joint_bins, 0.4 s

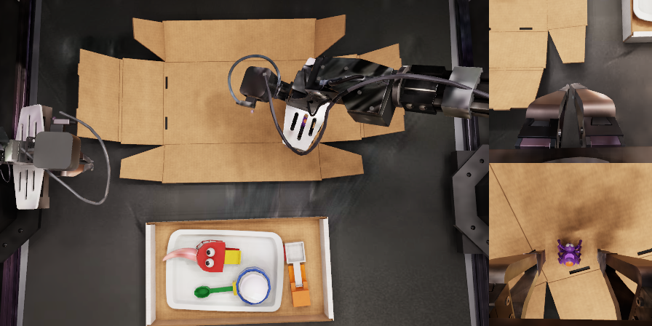R joints -22 21 17 -1 53 -3, 153 -104 21, 0 0 -100, 95 -30 0, 52. L joints 27 -39 69 -15 37 35, 64 270 85, 0 -43 -90, -100 0 0, 0. Camera -10 5 717, 12 0 -99, 0 -100 0

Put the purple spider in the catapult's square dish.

128 128 129 128 127 127 0 128 128 128 128 128 128 0
